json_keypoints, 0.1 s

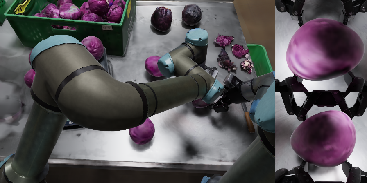R 495 -261 49, 25 48 -84, 89 -46 0, 70. L 536 -180 50, -8 -14 -99, -88 47 1, 81. Camera -6 15 859, 55 6 -83, 6 -100 -3
{"right": {"points": [465.4, -319.0, 150.0, 455.7, -240.1, 49.6, 535.1, -281.7, 49.2]}, "left": {"points": [545.6, -163.8, 168.1, 491.7, -156.4, 49.9, 580.3, -204.0, 49.3]}}

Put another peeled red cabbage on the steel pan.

{"right": {"points": [466.3, -313.5, 165.7, 457.3, -234.2, 65.5, 536.7, -275.7, 65.6]}, "left": {"points": [544.6, -162.8, 186.1, 491.2, -156.6, 67.7, 579.1, -204.4, 67.9]}}
